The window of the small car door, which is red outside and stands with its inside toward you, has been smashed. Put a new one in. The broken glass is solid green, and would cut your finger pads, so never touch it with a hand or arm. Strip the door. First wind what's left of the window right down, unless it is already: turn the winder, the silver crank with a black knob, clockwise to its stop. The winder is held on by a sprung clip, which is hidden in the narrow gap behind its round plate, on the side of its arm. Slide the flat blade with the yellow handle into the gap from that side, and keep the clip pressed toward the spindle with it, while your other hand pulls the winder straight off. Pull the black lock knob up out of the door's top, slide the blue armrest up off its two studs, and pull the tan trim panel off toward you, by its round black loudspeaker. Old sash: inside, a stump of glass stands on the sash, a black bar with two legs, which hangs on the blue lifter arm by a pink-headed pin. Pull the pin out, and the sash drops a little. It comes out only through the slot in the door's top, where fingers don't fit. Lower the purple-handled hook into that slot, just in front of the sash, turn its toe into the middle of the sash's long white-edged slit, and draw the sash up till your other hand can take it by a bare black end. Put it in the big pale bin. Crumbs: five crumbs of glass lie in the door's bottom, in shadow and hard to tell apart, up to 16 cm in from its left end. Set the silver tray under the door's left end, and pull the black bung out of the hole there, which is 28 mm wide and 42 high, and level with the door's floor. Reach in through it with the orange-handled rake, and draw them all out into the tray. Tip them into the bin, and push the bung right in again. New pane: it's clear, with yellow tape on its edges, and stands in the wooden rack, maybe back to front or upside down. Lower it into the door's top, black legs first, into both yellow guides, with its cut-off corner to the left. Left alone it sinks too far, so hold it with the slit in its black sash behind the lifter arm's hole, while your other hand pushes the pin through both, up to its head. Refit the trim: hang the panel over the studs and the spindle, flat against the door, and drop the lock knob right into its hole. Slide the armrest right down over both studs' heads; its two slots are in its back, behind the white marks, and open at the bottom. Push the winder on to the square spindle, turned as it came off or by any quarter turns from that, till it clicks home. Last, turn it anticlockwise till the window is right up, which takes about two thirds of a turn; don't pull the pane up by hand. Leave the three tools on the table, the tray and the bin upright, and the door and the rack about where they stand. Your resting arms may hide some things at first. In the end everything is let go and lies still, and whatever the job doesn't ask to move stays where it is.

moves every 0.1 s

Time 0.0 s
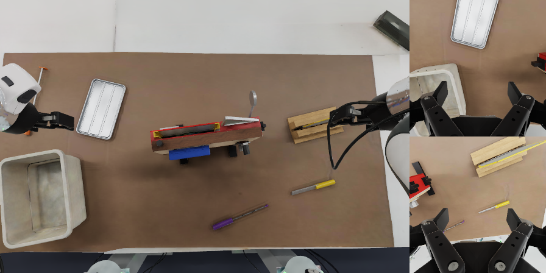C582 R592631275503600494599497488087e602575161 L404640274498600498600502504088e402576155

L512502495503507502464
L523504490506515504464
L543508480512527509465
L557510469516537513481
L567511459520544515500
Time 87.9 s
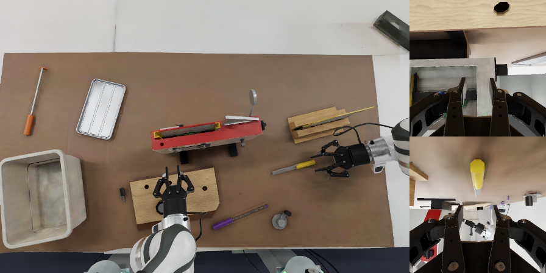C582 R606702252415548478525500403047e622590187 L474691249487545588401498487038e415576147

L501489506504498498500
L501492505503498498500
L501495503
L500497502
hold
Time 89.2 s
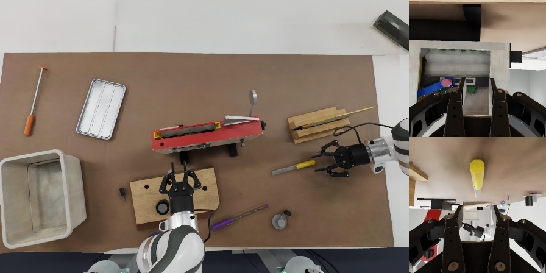C582 R606702252415548478525500403047e622590187 L482684254488540591401503486038e416576149

L534499513497499503500
L533500513496498504500
L533499513496498503500
L527501515496498503500
L521503517496499503500
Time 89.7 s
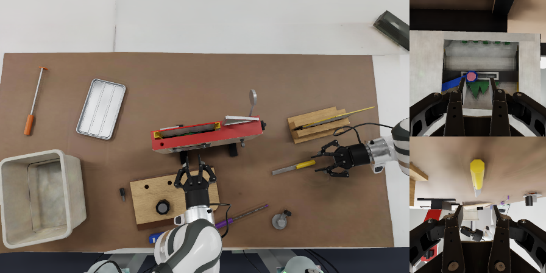C582 R606702252415548478525500403047e622590187 L493681259489539591401503486038e420578156

L511506519496498504500
L504507521496498504500
L499508522496499504500
L496508522496499503500
L496507521497500503500
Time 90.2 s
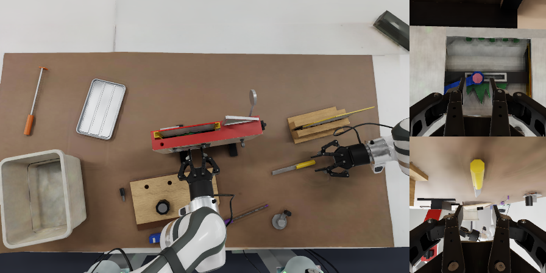C582 R606702252415548478525500403047e622590187 L494681265486540591401503484038e422580161

L498506519497501503500
L500505514497502503500
L502505510497502503500
L502505507497502503500
L502504505497502502500
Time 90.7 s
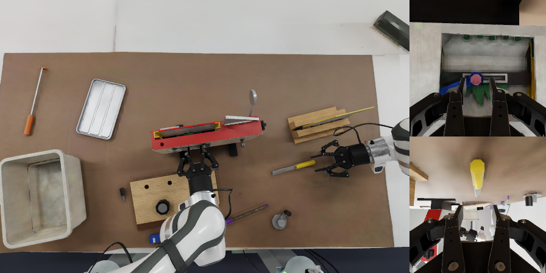C582 R606702252415548478525500403047e622590187 L494682268485540590402502483038e423581163

L502504505497502502500
L502504505497502502500
L501504505497502502500
L501504504
L500503502499501501462
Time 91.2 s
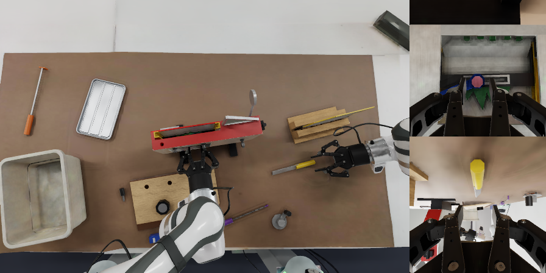C582 R606702252415548478525500403047e622590187 L494683270486542590401500485037e423581164

L501501500499500500462
L501500499500500500463
L501499498500500500480
L500499498500500500484
L500499498500500500484
L500499498500500500484
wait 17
L500499496
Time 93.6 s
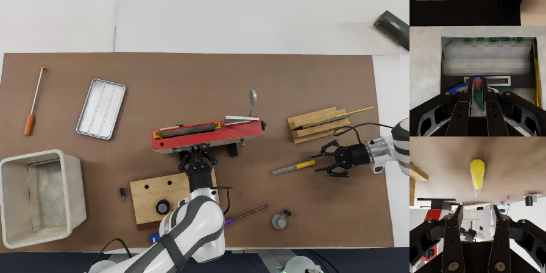C582 R606702252415548478525500403047e622590187 L494683270486543589401500485016e423582164

L501500493
L501500491
L501500490
L502500488
L502501488
